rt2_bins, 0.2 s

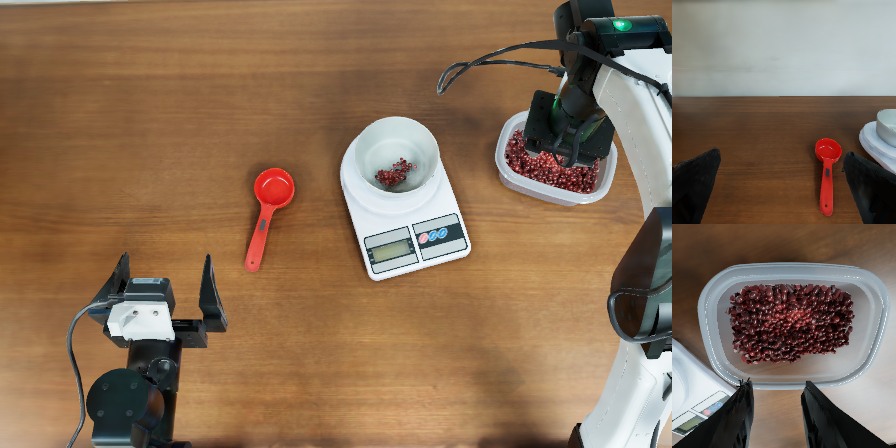R 409 -239 117, 1 -2 -100, -33 -94 2, 31. L 242 244 180, 99 0 -11, 0 -100 1, 95. Camera 31 35 904, 34 1 -94, -1 -100 -2

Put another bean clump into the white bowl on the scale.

0 128 127 127 128 129 129 173 128 128 128 128 128 128 0
